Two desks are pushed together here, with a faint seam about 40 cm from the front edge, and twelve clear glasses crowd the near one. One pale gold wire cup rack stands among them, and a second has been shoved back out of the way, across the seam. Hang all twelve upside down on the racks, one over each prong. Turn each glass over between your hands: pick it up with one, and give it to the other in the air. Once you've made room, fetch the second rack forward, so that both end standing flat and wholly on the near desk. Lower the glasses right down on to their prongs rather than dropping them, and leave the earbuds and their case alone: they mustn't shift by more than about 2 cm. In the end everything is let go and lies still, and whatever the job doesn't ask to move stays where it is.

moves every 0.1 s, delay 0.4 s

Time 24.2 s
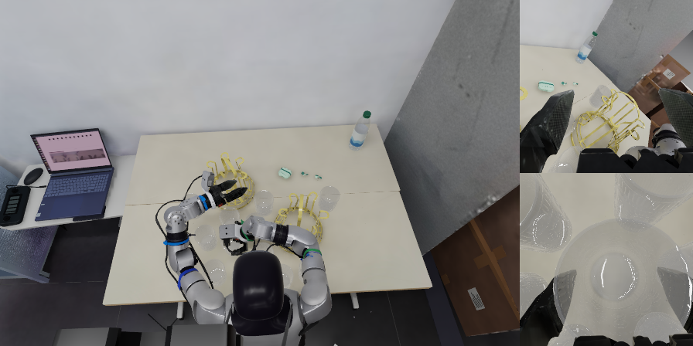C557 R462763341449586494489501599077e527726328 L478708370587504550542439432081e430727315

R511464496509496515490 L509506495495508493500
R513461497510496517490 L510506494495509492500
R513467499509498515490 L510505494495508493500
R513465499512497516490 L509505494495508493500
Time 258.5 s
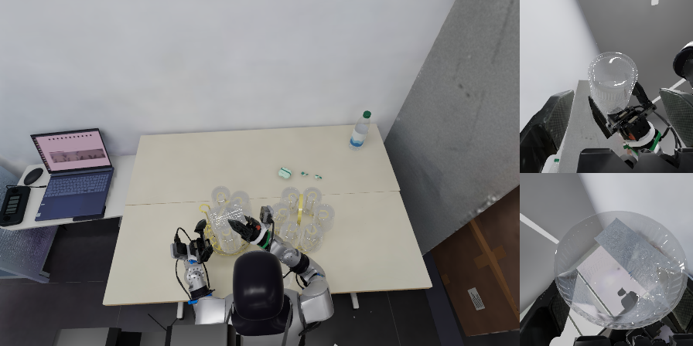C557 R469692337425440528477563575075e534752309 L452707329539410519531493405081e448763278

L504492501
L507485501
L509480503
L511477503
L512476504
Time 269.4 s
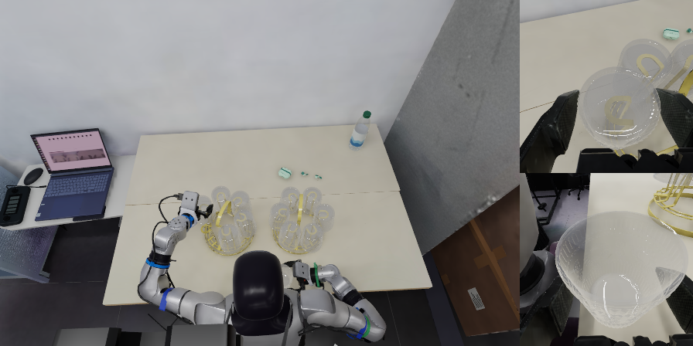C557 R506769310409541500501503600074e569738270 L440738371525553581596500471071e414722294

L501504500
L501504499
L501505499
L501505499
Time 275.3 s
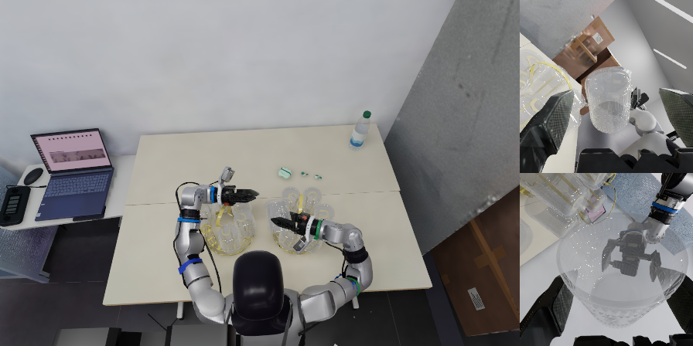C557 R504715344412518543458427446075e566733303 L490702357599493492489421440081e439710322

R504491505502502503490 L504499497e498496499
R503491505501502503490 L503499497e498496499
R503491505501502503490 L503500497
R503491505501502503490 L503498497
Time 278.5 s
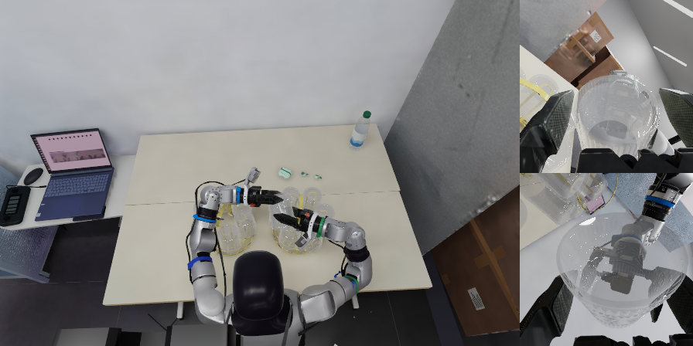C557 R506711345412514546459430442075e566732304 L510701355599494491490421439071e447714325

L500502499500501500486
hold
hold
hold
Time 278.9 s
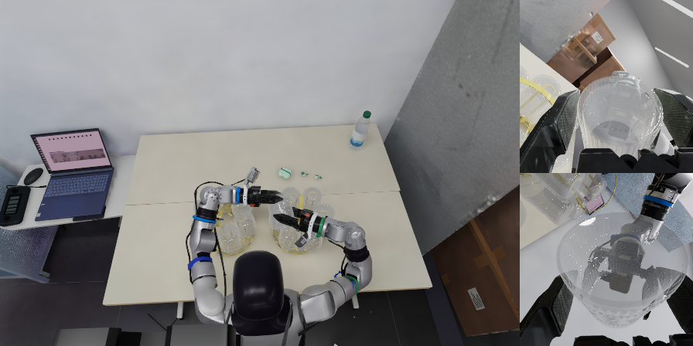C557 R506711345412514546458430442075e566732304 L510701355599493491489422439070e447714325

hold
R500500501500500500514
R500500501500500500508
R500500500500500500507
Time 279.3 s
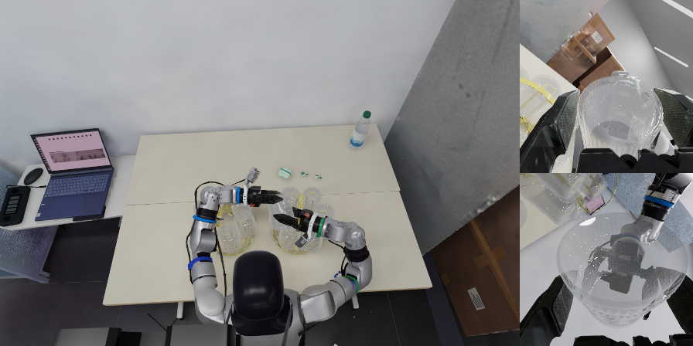C557 R506711345412514546458430442075e566732304 L510701355599493491489422439070e447714325

R499503498 L500497502
R499503498 L500497502
R499503498 L500497502
L500498501
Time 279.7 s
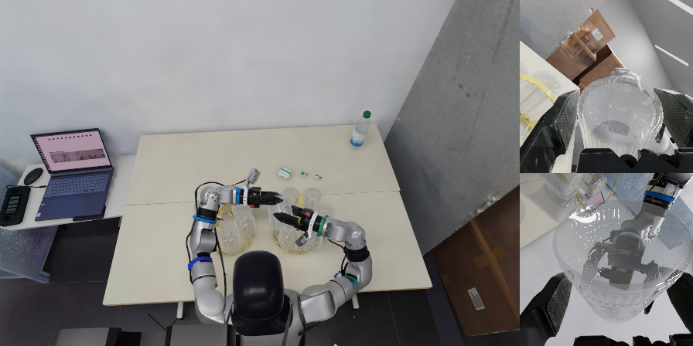C557 R506711346413513547459430442081e566732304 L510702354599495490490421440070e447715325

hold
R505499498
R509499495
R519496490 L500498499
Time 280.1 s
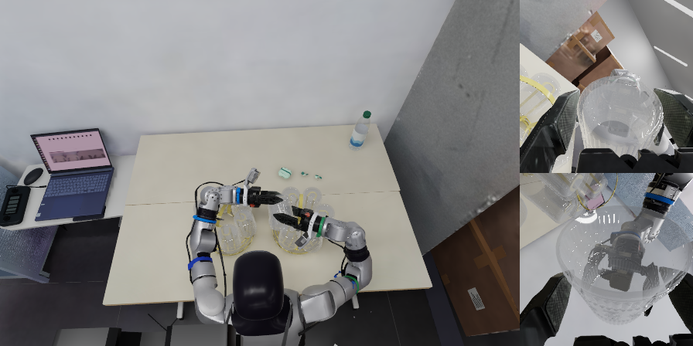C557 R506711346412514546458430442082e566732303 L510702354599493491489421440070e447715325

R525494485 L500498499
R523493486
R517493488
R514494490 L491498500503498501490
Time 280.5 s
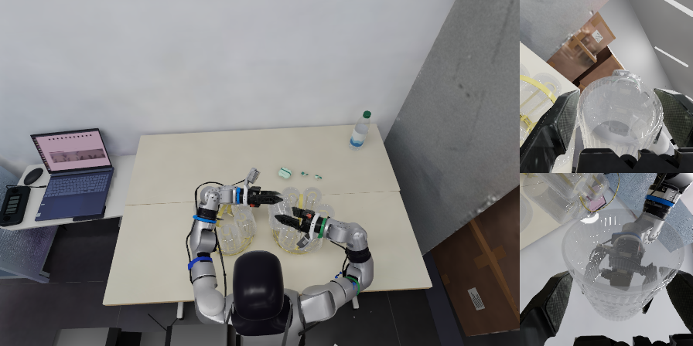C557 R509712344413515547457430442082e567732301 L510702355599494491490421439070e447715325

R515495490 L483497501506495502490
R516495490 L472497500509493502490
R516494490 L466498500511492503490
R513495491497500503500 L461497498513490504490
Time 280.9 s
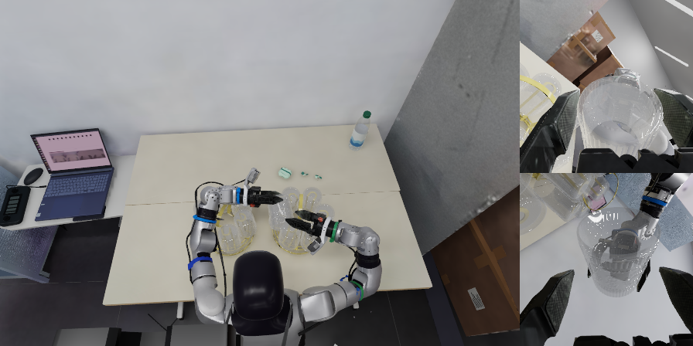C557 R516710341413514547457430442082e570730297 L509702355599495492490422438070e445715324

R511495492495501505500 L462497496513490504490
R507495494495501505500 L470498497510492503490
R505494496495501506500 L470498497511491503490
R504496498494501506500 L466498497512489504490
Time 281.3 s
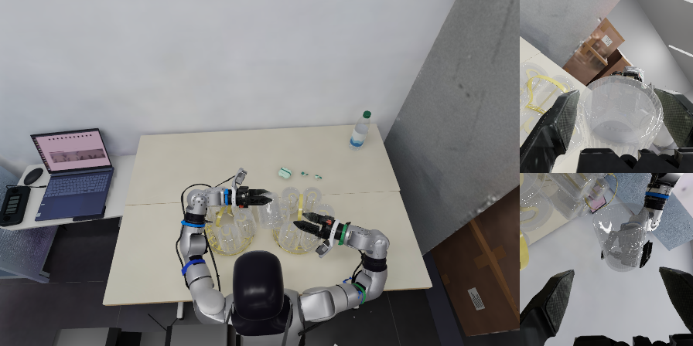C557 R522710338413514547458430443082e572729294 L498700355600499502501431428070e437716321

R503497499495501505500 L468499499510489503490
R503497500494501505500e503494490 L470496496511490503490
R502498500493502506500e503493489 L465496497512488503490
R501497500494501506500 L471497498510490503490
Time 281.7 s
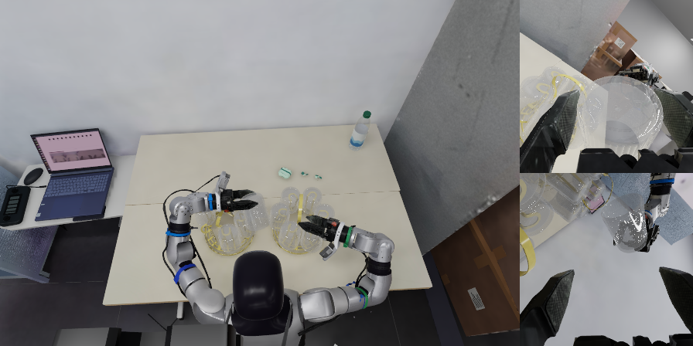C557 R524709337413513547461424449082e573728290 L486700353599504514514442420070e428717315

R500495501495501507500 L471497498510489504490
R500496501494501506500 L465499500511486505490
R500499500494501505500 L469501502509487504490
R499499500494501505500 L469500501510487505490
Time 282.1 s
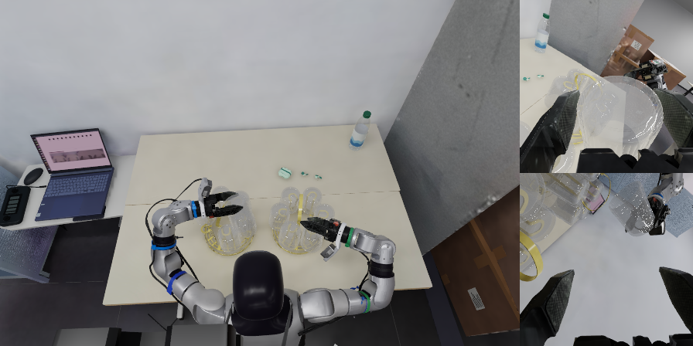C557 R525709337413512548464418456082e574727287 L475698350596506526526454415070e420717307

R499499501494501505500 L464499501511485506490
R500499501495501504500 L469501503509486506490e491503481
R500499501495500504500 L468500502510487506490e493505482
R500499501494500504500 L462502502511485507490
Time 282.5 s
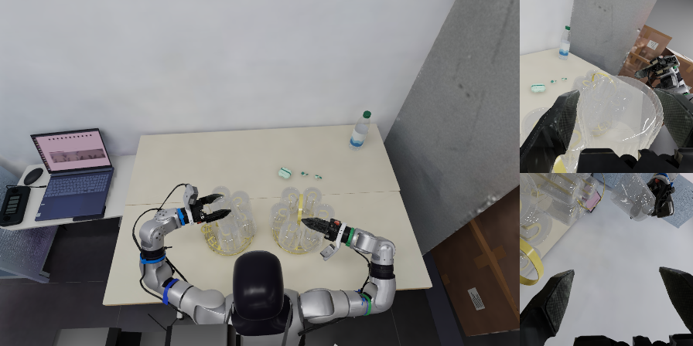C557 R525709337413510549468413461082e574726286 L466697348592507537538465414070e415718299

R500500501495500504500 L466507504507486507490
R500500501495501504500 L467506503509486508490
R500500501495501504500 L466510502508486510490
R500499501496501503500 L468512505506486510490
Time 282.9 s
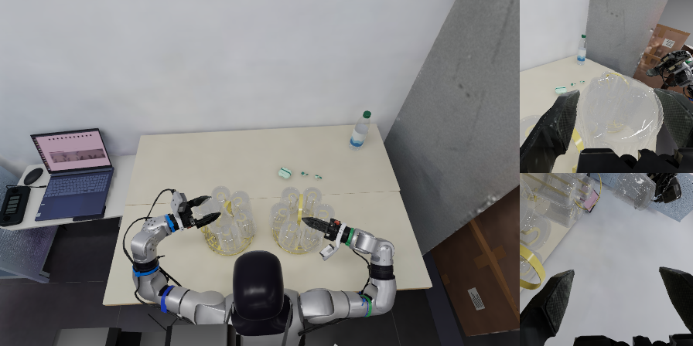C557 R524708337413509549472410466082e575726285 L455699347585510551552477418070e413719292

R500499501496500503500 L480512504506490508490
R500500501497500503500 L489518505504492506490
R500500500497500502500 L491524505501492506490
R500499501497501502500 L491519505502492506490
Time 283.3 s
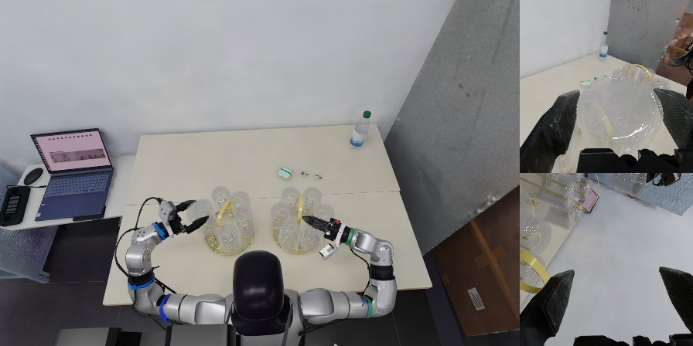C557 R525708338413509549474408471082e575726284 L446702346577513563564489424070e411722286

R500499500497500502500 L491513505501493504490
L493512506500494503490
L494511506499495502490
R500500500498501501500 L494514507498496502490
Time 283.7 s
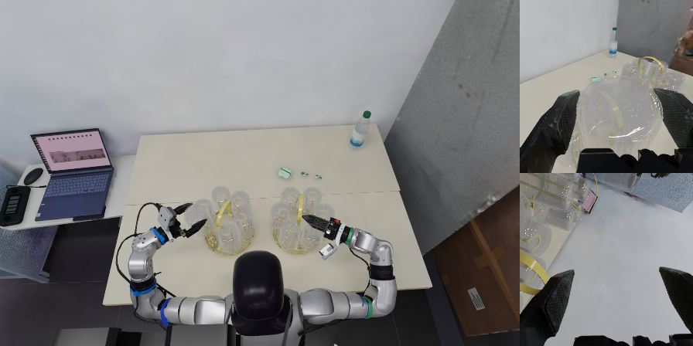C557 R525709338413508549476406474082e575726284 L445707346574514566567496426070e411726284

L494515507498496502490
L495516507498496502490
R500498500500500501500 L495516506498496502490
L494513506498496502490
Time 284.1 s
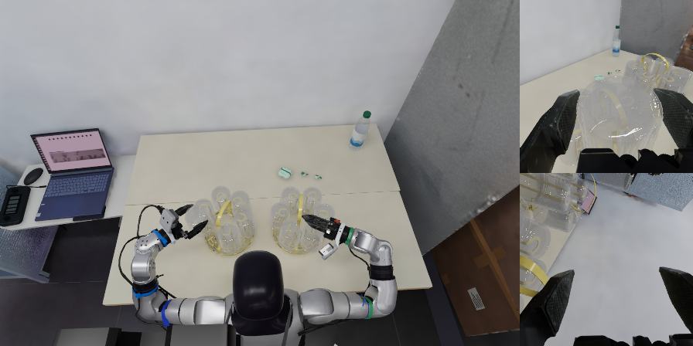C557 R524709338413508549477406476082e575725283 L446709346573513567568498427070e412729283

L493510505498496502490
L493508505498496502490
L493508505497496502490
L493508505497496501490
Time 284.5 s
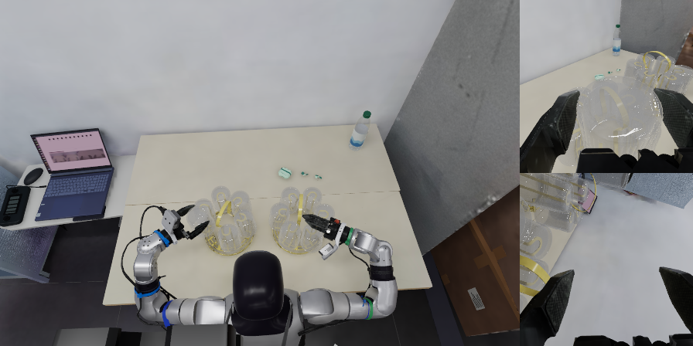C557 R524708338414508550478405477082e575725283 L446711347573513567568498427070e412730283

L493508504497496501490
L494506503498497501490
L496504502
L498501501
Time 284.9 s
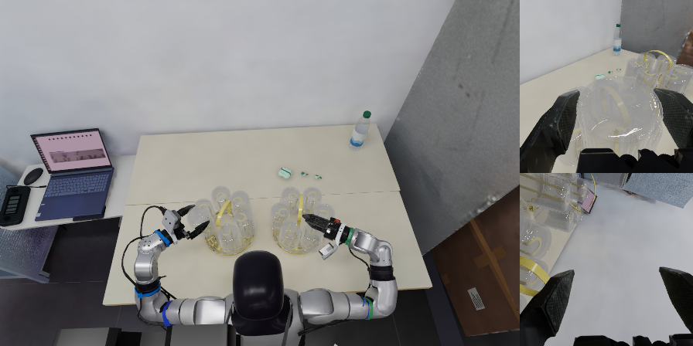C557 R524708338414508550478405477082e575725283 L446712347572514568568498427070e412731283

hold
hold
hold
L498497497502500501490
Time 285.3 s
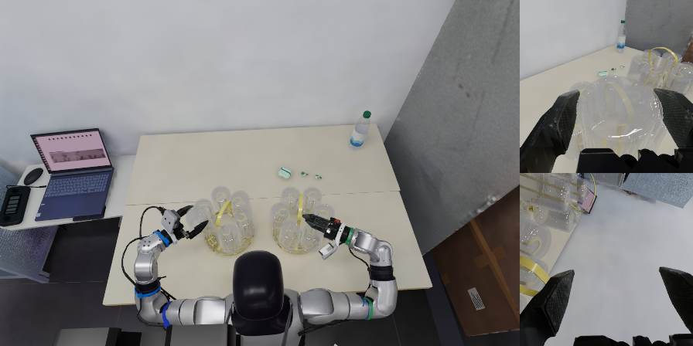C557 R524708338414508550478405477082e575725283 L444713348570516569570497429070e412731282

L496493494504500502490
L497495494504500501490
L499499496503501501490
L500505498
L500509499
L501511500
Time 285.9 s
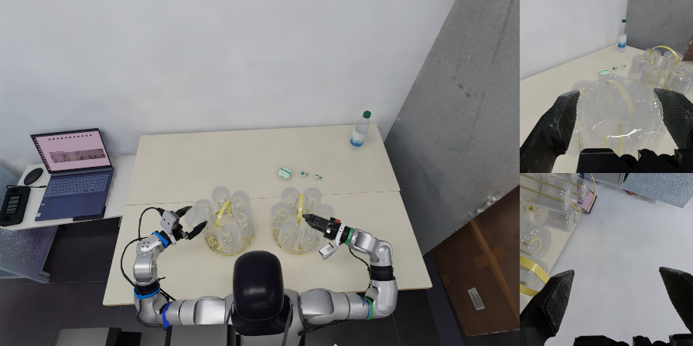C557 R524708338414508550478405477082e575725283 L443713347570515570571499429070e412731281

L502512500
L502514500501500499490
L502516499
L503518499
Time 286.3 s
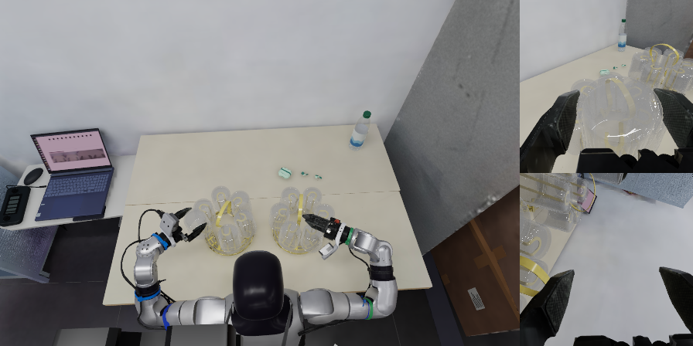C557 R524708338414508550478405477082e575725283 L443716346570515570571500429070e413733280

L503519500
L504521500
L504522500
L504523500
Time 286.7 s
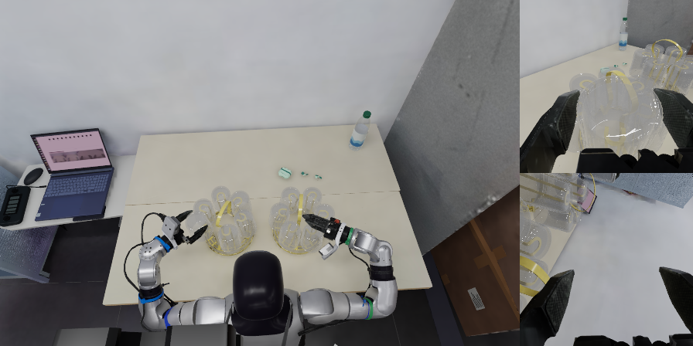C557 R524708338414508550478405477082e575725283 L443721347569514571571499430070e415737278

L504521499
L504513499
L503511499
L503511499
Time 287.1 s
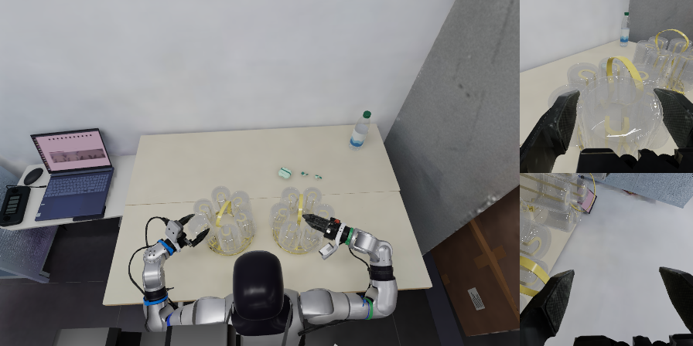C557 R524708338414508550478405477082e575725283 L443729347569514571572499430070e417741275

L503512499500501501490
L503510499
L503508499
L503508499
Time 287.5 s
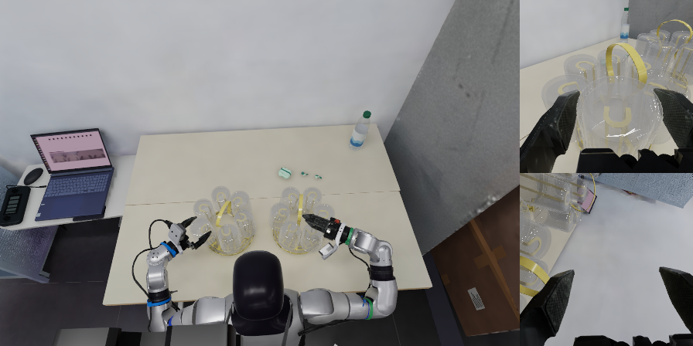C557 R524708338414508550478405477082e575725283 L444734347569514571572500430070e418744274

L503508499
L503508499
L503505499
L502501499
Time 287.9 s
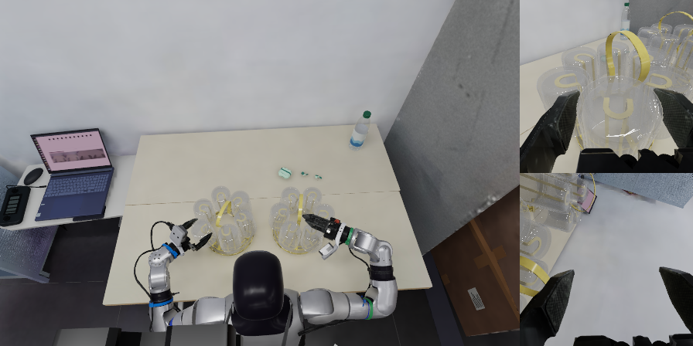C557 R524708338414508550478405477082e575725283 L444737347569515571571501430070e419745273

L502500498
L502500498
L502499499
L503499499
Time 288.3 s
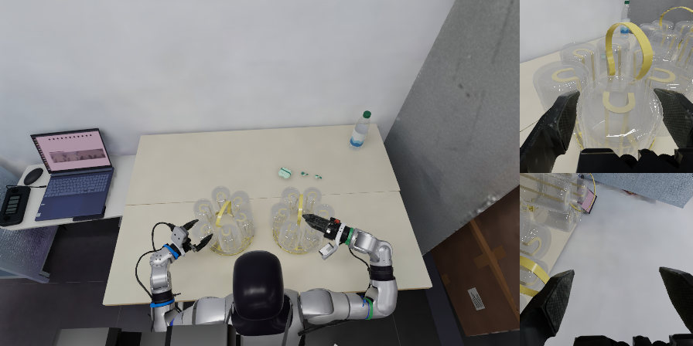C557 R524708338414508550478405477082e575725283 L444739347569515571571501430070e420746272

L502499499
L502499499
hold
hold
L501500500
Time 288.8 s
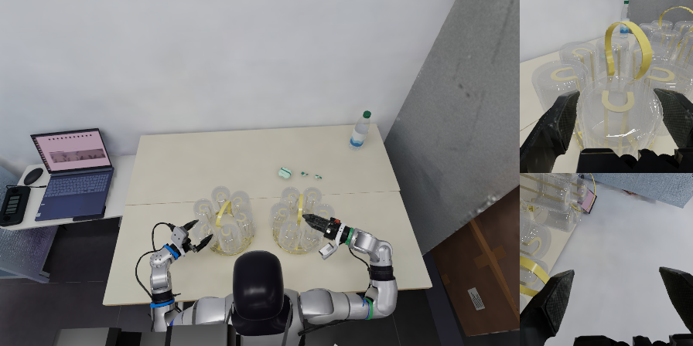C557 R524708338414508550478405477082e575725283 L444739347569515570571501430070e420746272

L501501500
L500501500500500500514
L500501500500501500513
L500501500500500500510
L500503500
L500503500
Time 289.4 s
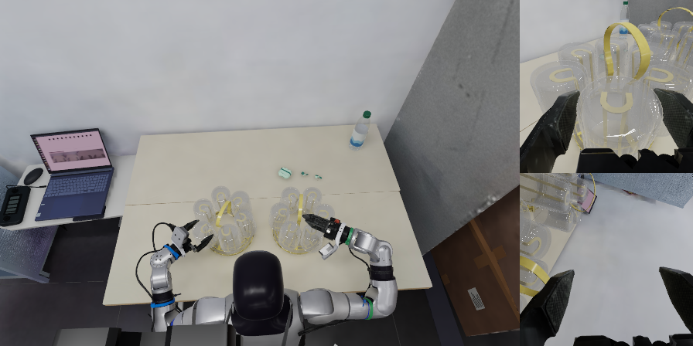C557 R524708338414508550478405477082e575725283 L444739347570514570571501429072e420746272

L500502500
L499502500
L499502500
hold
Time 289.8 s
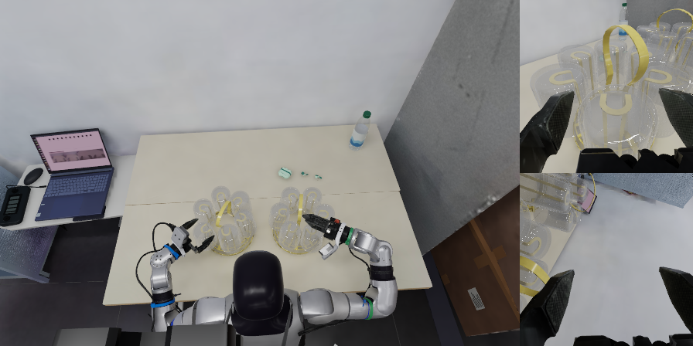C557 R524708338414508550478405477082e575725283 L445739347570514570570502429081e420746272

L494498495
L489495490
L484491486
L483487485
L480483483
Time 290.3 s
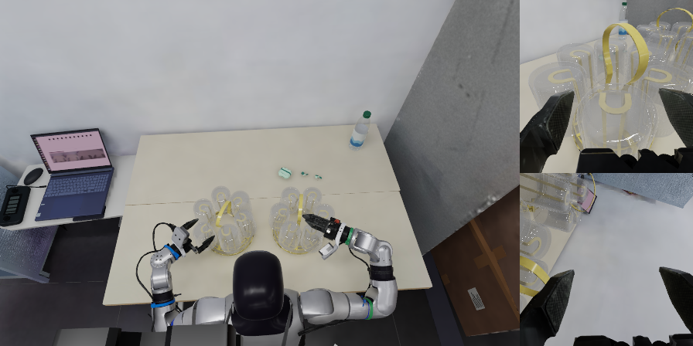C557 R524708338414508550478405477082e575725283 L444740346570515570571501429081e420746271

L478481483
L483484488
L486478493
L487472496
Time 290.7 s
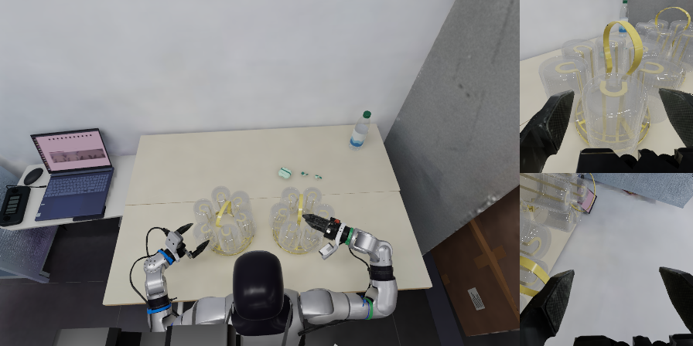C557 R524708338414508550478405477082e575725283 L439738341569516570571501430081e419744268

L490471499
L493472502
L497482502
L498490501
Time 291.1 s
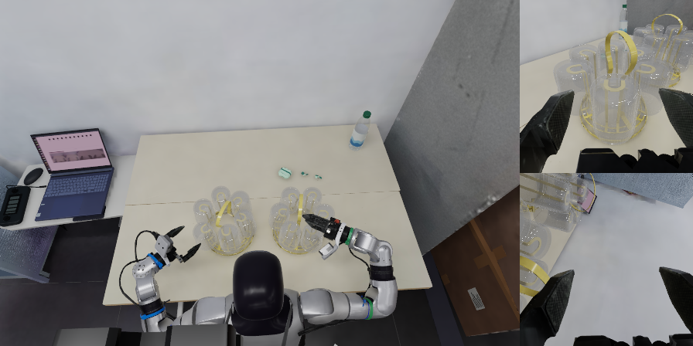C557 R524708338414508550478405477082e575725283 L434731338569516570571502429081e417741267

L499495500
L499496500
L499496500
L499496500
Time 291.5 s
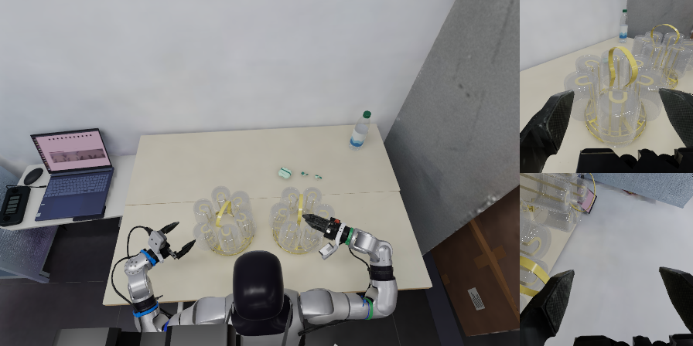C557 R524708338414508550478405477082e575725283 L432726338570515570571501429081e415737268

L500497500
hold
hold
hold
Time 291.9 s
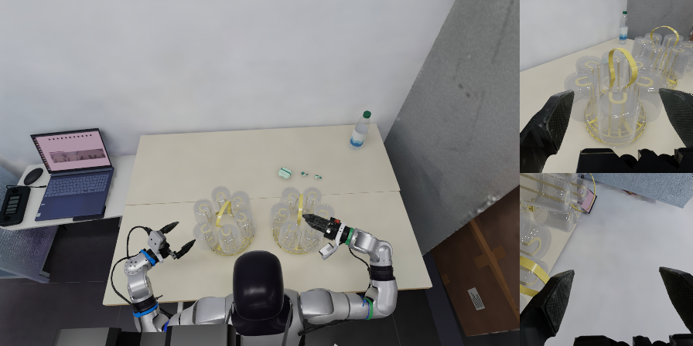C557 R524708338414508550478405477082e575725283 L432725338570514570571501429081e415737268

hold
hold
hold
hold
